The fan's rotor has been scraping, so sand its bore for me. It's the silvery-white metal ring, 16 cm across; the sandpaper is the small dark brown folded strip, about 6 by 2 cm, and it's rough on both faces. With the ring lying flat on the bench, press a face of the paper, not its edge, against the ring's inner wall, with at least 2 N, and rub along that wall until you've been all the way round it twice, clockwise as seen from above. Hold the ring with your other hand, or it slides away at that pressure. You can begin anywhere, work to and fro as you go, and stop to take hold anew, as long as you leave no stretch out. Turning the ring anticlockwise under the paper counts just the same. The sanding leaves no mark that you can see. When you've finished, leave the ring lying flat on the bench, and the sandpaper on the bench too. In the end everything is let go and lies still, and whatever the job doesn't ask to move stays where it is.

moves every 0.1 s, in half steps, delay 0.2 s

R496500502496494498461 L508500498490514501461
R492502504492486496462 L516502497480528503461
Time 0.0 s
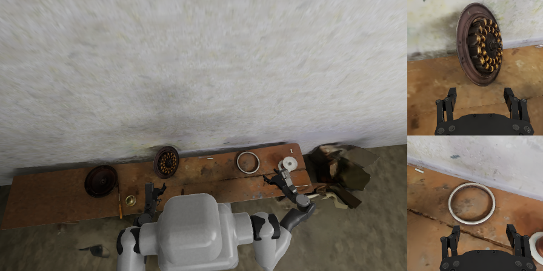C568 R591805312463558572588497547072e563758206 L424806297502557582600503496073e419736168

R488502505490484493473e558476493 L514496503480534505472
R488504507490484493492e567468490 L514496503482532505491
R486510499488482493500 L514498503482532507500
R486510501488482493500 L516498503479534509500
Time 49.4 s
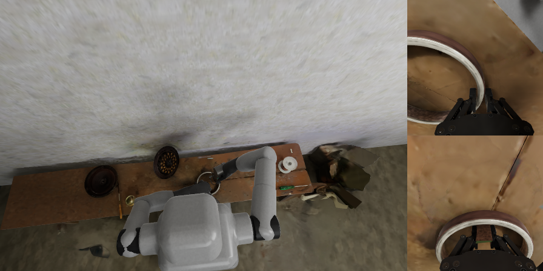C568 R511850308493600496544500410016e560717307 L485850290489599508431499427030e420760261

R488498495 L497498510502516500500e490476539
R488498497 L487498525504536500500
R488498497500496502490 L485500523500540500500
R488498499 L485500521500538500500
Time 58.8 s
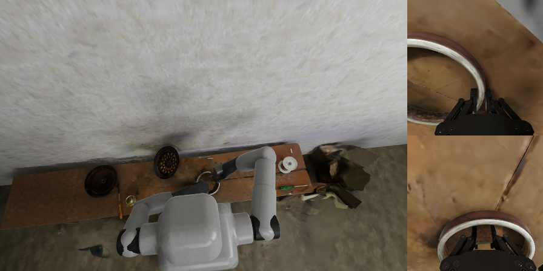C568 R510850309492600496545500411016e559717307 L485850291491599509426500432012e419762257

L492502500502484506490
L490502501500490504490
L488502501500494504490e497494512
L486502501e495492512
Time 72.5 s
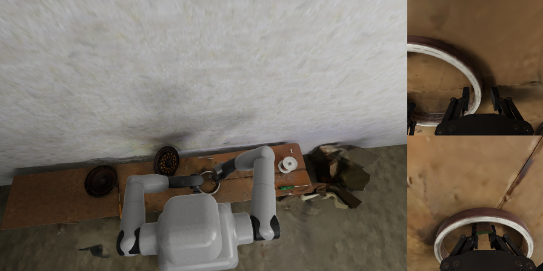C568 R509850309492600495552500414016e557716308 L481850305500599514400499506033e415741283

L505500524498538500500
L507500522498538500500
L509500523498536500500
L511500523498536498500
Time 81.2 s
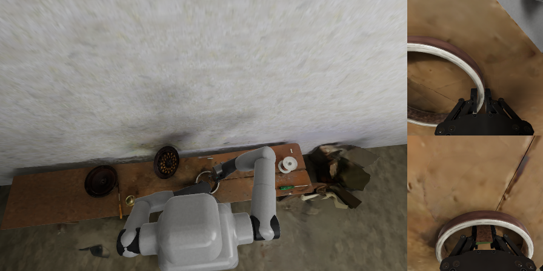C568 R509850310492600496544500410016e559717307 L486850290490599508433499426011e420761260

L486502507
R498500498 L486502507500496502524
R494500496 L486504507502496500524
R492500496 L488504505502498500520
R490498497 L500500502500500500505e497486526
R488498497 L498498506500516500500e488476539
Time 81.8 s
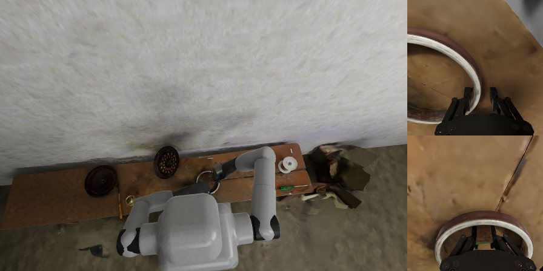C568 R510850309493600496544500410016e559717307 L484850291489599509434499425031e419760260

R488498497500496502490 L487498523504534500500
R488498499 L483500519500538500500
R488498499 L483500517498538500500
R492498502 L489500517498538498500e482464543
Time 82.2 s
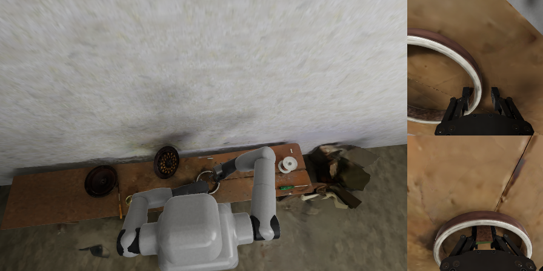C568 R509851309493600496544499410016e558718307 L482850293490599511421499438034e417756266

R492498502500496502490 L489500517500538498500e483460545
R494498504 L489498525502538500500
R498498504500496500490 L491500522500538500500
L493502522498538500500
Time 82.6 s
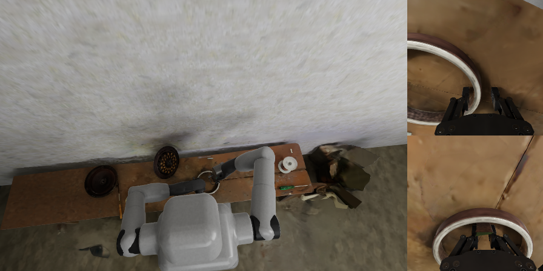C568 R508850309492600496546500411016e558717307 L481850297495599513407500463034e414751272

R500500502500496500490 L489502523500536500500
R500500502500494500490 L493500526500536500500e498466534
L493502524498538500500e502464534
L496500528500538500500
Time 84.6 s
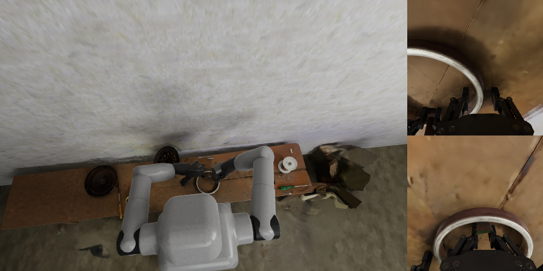C568 R508850309493600496550500413016e557717308 L490850320512599508448499585034e427731291

L520500509498538500500e528498502
L524500503496536500488
L526502501498536500488
L512500503500520500492
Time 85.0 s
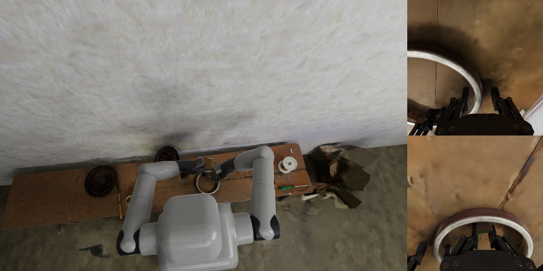C568 R508850309493600496550500413016e557717308 L494850321513599504474500597031e434729292

L510500501498518500500e506510494
L512500499496522500500e506514492
L516502493494518498500
L510500493496510498500
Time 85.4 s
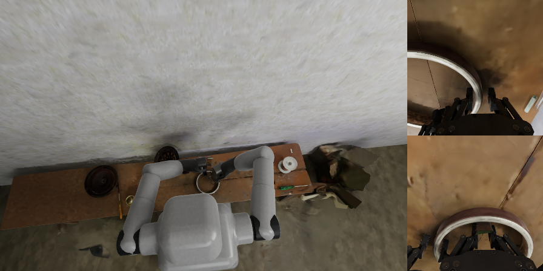C568 R508850309493600496550500413016e557717308 L497850323513599503492498600023e438729292

L502500494498504500477
L498500496498500500477e494506498
L498500494498500500488e494506498
L498502494496498498490
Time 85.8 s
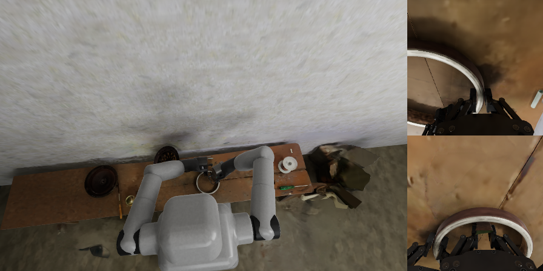C568 R508850309493600496550500413016e557717308 L499850323513599502498498600011e439730292

L496502494496498498490
L498500496498500500490
R502500502
R506500504
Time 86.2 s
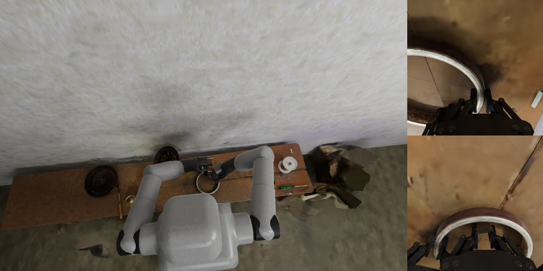C568 R508850309493600496550500413016e557717308 L499850323514599501497499600011e439730292

R510500507
R512500509 L500500498498500502490
R512502509
R510502507 Le496512494
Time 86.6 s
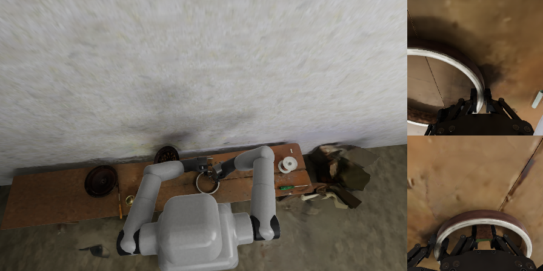C568 R509850310492600495550500413016e557717308 L498850322514599500497500600011e439731291

R510500507 Le494512494
R510500505
R508500504
R508500506
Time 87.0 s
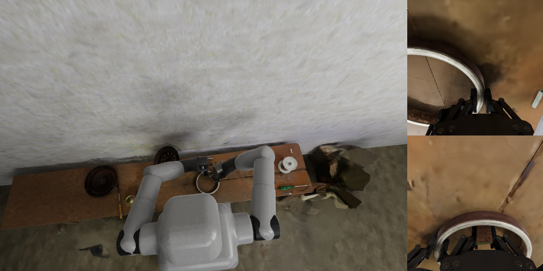C568 R509850310492600495550499413016e557716308 L499850322514599500496500600011e439731291

R508500506
R508502506
R508502506
R508502506
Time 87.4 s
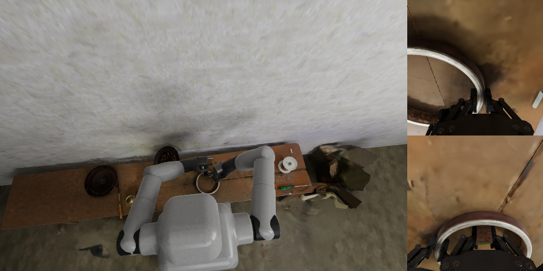C568 R509850310492600495550500413016e558716308 L499850322513599500497500600011e437732291

R506500504 L486500499502482502490
R506500504 L474500499504466502490
R506502502 L468502494502460500490
R506502500 L468502494502460500490
R506502498500504498490 L466502494502460500490
R504502496 L466502494500458502490
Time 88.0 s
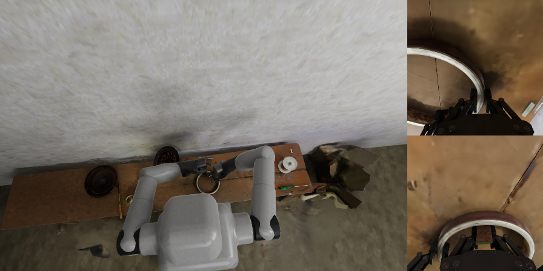C568 R509850311492600496550500413016e558716308 L495850321512599505471498596011e431736289

R504502496 L462502492500458502490
R504502496 L464502490500458502490
R504502496 L467504486500458502490
R504502496500504500490 L469504484500460500490
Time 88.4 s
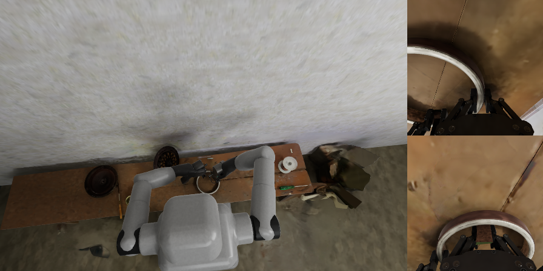C568 R509850311492600496549500413016e558716308 L489849319510599509445498583011e423743283

R504502496 L467504484500460500490
R504502494 L465502486502458502490
R506502496 L467502486502458502490e478522469
R506502498500504498490 L469504484500458502490e479516473
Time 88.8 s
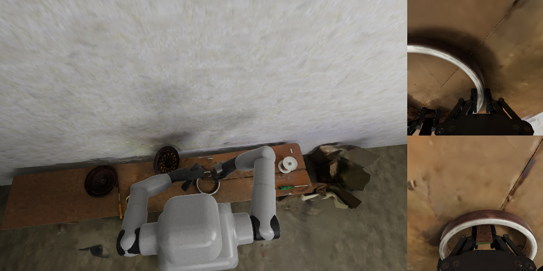C568 R509850310491600496548501412016e558717307 L486849315507599511424499564011e418750274

L469502484502460504490
R502502500 L471504482502458502490
R500502498 L471504482502458502490
L469502486502458504490
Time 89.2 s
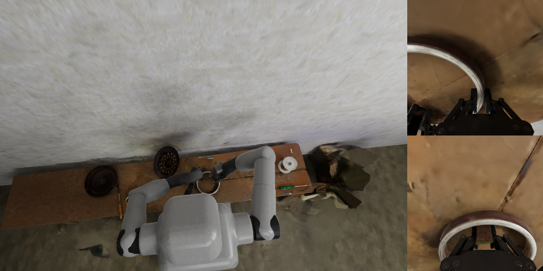C568 R509850310492600496547501412016e558717307 L483850310505599512408500540011e415755268

R502500498500502500490 L473502484502458504490
L477504481502458504490
R502500498500504500490 L481504479502458502490
L481502481502458502490
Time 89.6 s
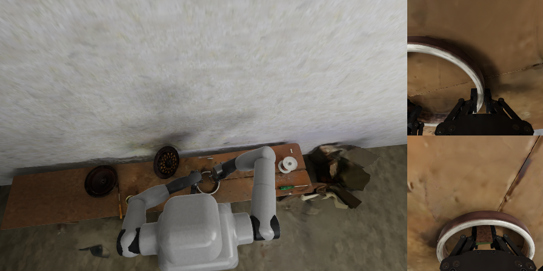C568 R509850310492600496546501411016e558717307 L481850305501599513401499512011e414759261

L481502483502456504490e499510478
R502502498 L481502483502456504490e501508482
R502502498500502500490 L485502483502458504490
L489502481502458504490
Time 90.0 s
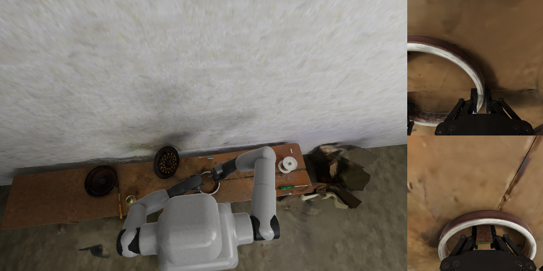C568 R509850310492600496545501411016e559717307 L481850300497599513402500482011e415762255

L486502493502474504490
R500500498500502500490 L486502497502478504490
L484502497502472504490e502500500
L486502495502472504490e500498504
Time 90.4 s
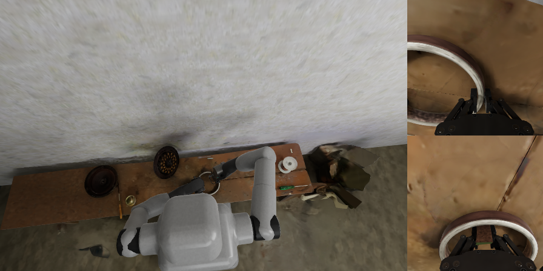C568 R509850310491600497544501410016e559717307 L482850296495599511407500463011e417763252

L482502503502484506490
L482502505502486506490
R500500498500502500490 L484502503502482506490
L484502503502482506490
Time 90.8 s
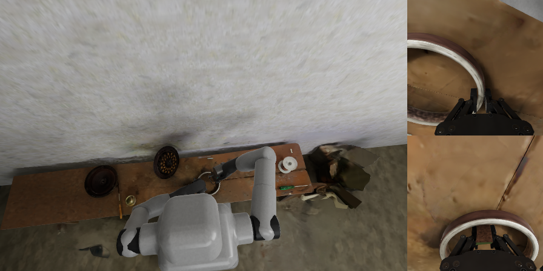C568 R509850309491600497544501410016e559717307 L484850294494599510413500451011e418763253

L482502505504482506490
L484504503504482504490
L486504505502488504490
L486502505500494504490
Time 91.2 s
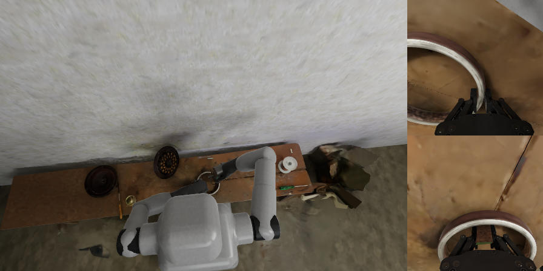C568 R509850309491600496543501410016e559717307 L484850293492599510419500442012e418762256

L484502507e495494510
L484502507
L484504507
L484504507
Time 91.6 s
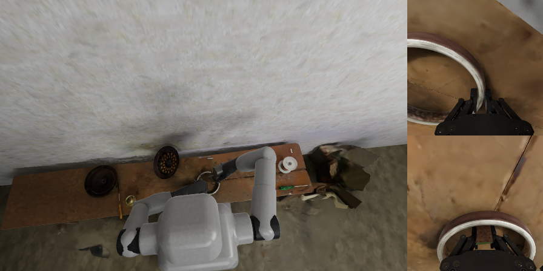C568 R509850309492600496543500410016e559717307 L484849292492599510420499440012e418762257

L484504507
L484504507
L484504507
R498500498 L484504507502498502524
R496500494500498500490 L484504507502498500524
R494500494500496500490 L486504507502498500519
R490498495498494500490 L496502506e493490518
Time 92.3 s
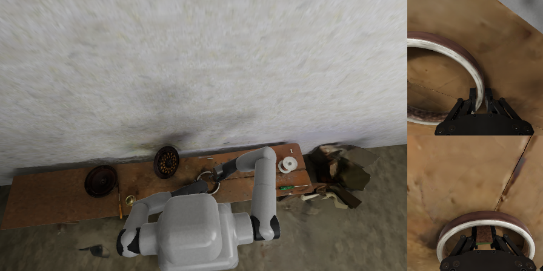C568 R510851309492600497543500410016e559717307 L482850293491599510420499440030e418761258

R490498495 L498494504e493486526
R488496499 L495488510
R478496493500498504490 L498468506
R469494488 L500452502
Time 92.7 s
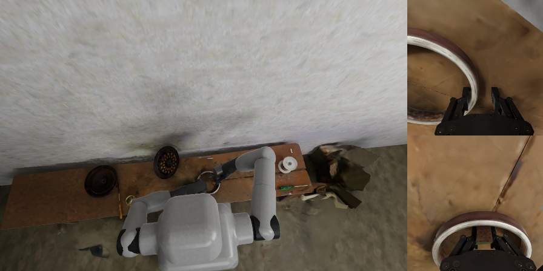C568 R511851308494600496545499411016e558718307 L482849293491599510420499440034e415759261

R463496484500498506490 L482458495e463456554
R459496480498500508490 L462470496e452458537
R461496478496500506490 L451484489
R459496478496498506490 L457490486
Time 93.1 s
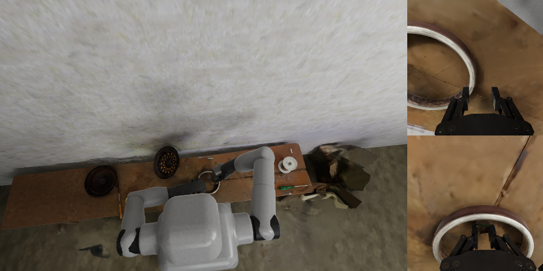C568 R507850307492600496545500411016e557718307 L478842292491599510420499439034e410754266

R459500478495498510490 L461492484
R463502480495500512490 L463494484e465466518
R473500486498500508517 L467494486e468462526
R482496493498500504517 L464490494
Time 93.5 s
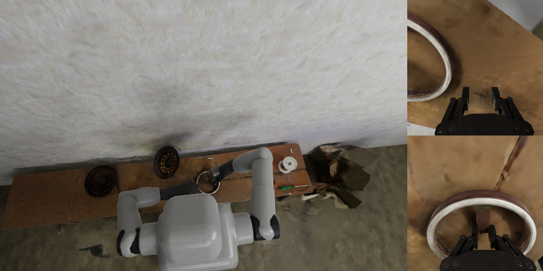C568 R501851304488599494545500411016e556719307 L470841288492599509421499439034e401750266

R486492495498500502515 L470490492
R488490495 L475492489
R486486497 L482494493e485470521
R486484495 L486494495e492466530
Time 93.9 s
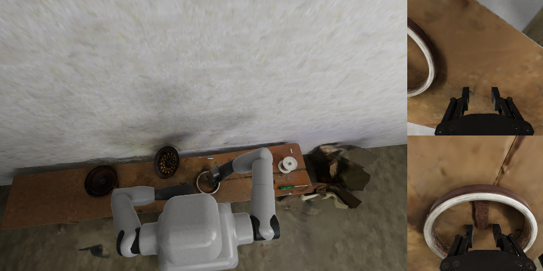C568 R501850303487599493545500411032e557719307 L464839286491599510420499440034e396745269

R494450500 L484464501
R500420504 L484436497
R505404512 L488420495
R511404511 L490414497e478436533
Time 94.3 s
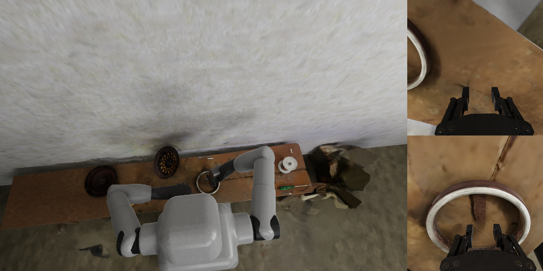C568 R502842304488599493545499411032e560713307 L460833285491599510420498440034e393738272

R517406513 L494412500e484428539
R521410513 L492412508
R512446507 L496448504
R498478502 L502480502
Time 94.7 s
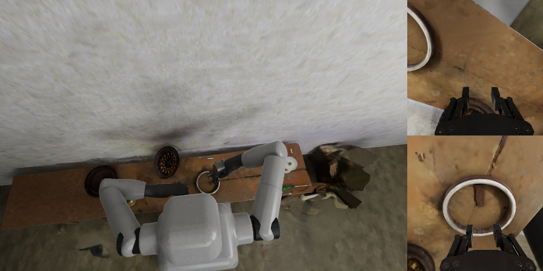C568 R507824307487599493545499411032e567701308 L458816284491599510420498440034e389729276

R492496494
R490496495
R490496495
R490496495
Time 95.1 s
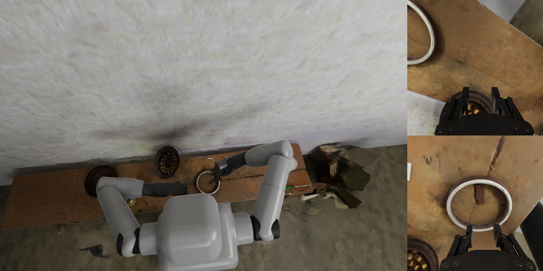C568 R508822307487599493545500411032e570697307 L458814284491599511420499440034e388726277

R492498498
R494498500
hold
hold
hold
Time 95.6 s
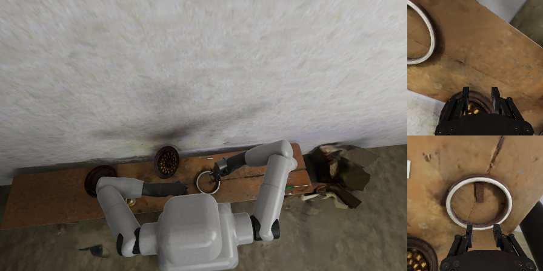C568 R507822307486599493545500411032e570697307 L459814284491599510420499440034e388726277

hold
hold
hold
hold
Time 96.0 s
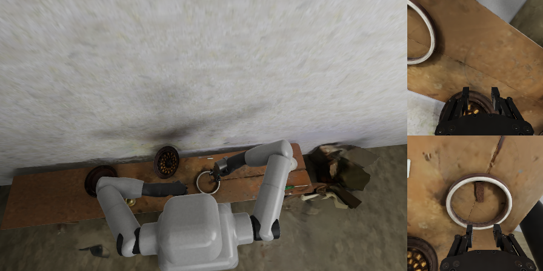C568 R507822307486599493545500411032e570697307 L459814284491599510420499440034e388726277

hold
hold
hold
hold
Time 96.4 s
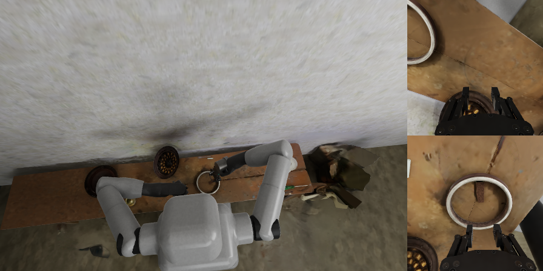C568 R507822307486599493545500411032e570697307 L459814284491599510420499440034e388726277

hold
hold
hold
hold
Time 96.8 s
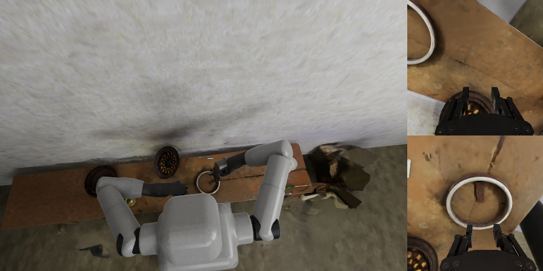C568 R507822307486599493545500411032e570697307 L459814284491599510420499440034e388726277

done
